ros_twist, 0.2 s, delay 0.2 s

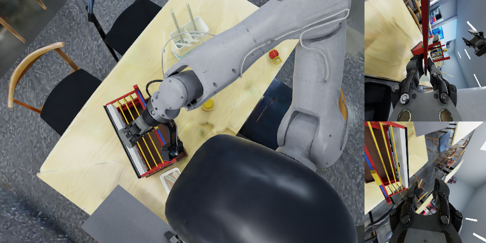R 368 15 366, 25 67 -70, 13 69 71, 40. L 102 205 160, 98 -19 -10, 1 -41 91, 5. Camera 196 -3 1179, 10 -13 -99, -80 -60 0

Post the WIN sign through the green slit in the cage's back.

right_twist: {linear: {x: -0.006, y: 0.002, z: -0.001}, angular: {x: 0.00, y: 0.01, z: 0.02}}
right_gripper: {position: 0.040}
left_twist: {linear: {x: 0.075, y: -0.013, z: 0.023}, angular: {x: 0.73, y: -0.12, z: -0.03}}
left_gripper: {position: 0.000}
